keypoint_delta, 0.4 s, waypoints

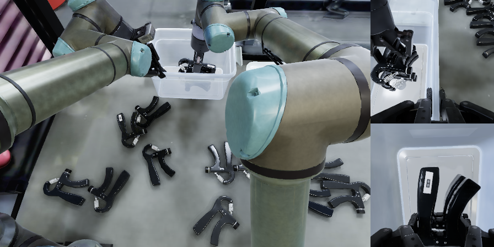R 25 685 622, -13 99 1, -11 0 -99, 61. L -95 590 512, 53 85 -3, -5 0 -100, 12. Camera 765, -2 88 48, 100 2 0

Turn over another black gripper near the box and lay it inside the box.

R500506500495499460504500540 L500500500501500512499500488
